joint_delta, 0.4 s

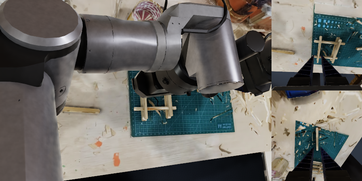R joints -37 -60 39 -104 -66 83 25, 325 -263 65, -1 1 -100, -96 -29 0, 24. L joints -72 18 -72 -87 64 86 -4, 285 -43 60, 1 0 -100, 16 -99 0, 25. Camera 142 212 703, 21 -32 -92, -3 -94 33

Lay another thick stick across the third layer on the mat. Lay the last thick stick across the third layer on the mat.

R501500500500501500500501 L546581528389488524330501
